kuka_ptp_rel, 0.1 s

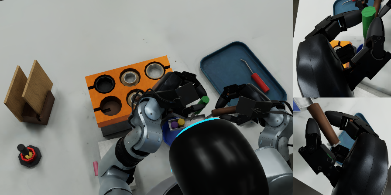R joints 17 -15 -28 -55 -32 45 59, 186 -175 113, 11 72 -68, 98 -21 -6, 17, tips 13 75 130, 13 95 130, -36 41 63. L joints -49 1 -35 -37 12 89 -30, 201 -113 201, -51 -73 -46, -82 57 2, 16, tips 5 -77 127, 5 -96 128, -41 -45 60. Camera -69 135 950, 40 -17 -90, -39 -92 0

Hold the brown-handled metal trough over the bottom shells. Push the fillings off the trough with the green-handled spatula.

R: PTP_REL {A1 1.65, A2 1.34, A3 -0.48, A4 1.13, A5 0.66, A6 -2.83, A7 -1.63}
R: GRIP(0.0)
L: PTP_REL {A1 0.74, A2 -0.89, A3 -1.56, A4 0.44, A5 0.33, A6 -0.48, A7 0.96}
L: GRIP(0.0)
